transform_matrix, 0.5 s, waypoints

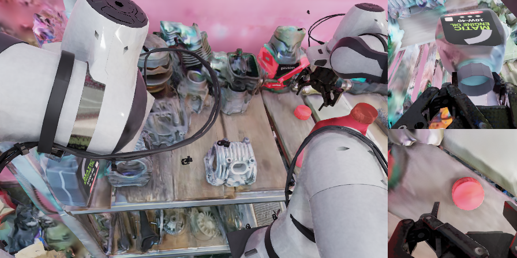R 443 -603 57, -1 1 -100, -87 -50 0, 87. L 240 134 235, 16 40 -90, -93 38 0, 50. Camera -107 -6 698, 59 -21 -78, -21 -97 10
right matrix: 0.496 -0.868 -0.005 0.443 -0.868 -0.496 0.007 -0.603 -0.009 0.001 -1.000 0.057; gripper: 0.087
left matrix: -0.338 -0.927 0.163 0.240 -0.838 0.375 0.395 0.134 -0.427 -0.003 -0.904 0.235; gripper: 0.050

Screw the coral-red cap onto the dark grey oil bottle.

right matrix: 0.496 -0.868 -0.004 0.443 -0.868 -0.496 0.007 -0.603 -0.008 0.000 -1.000 0.057; gripper: 0.088
left matrix: -0.342 -0.926 0.158 0.247 -0.838 0.377 0.394 0.122 -0.424 0.002 -0.906 0.305; gripper: 0.010
